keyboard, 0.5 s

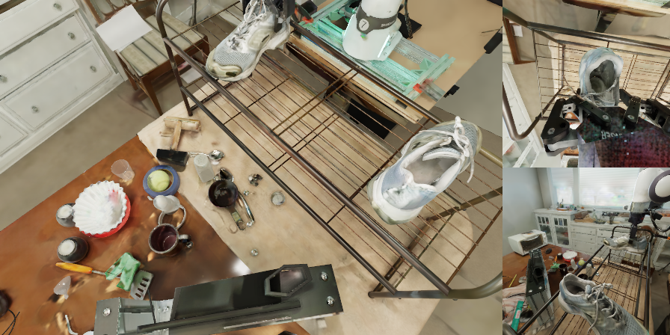R 22 408 586, 0 100 0, 75 0 -66, 89. Camera 790, -1 89 46, 100 1 0

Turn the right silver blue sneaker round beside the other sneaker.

-
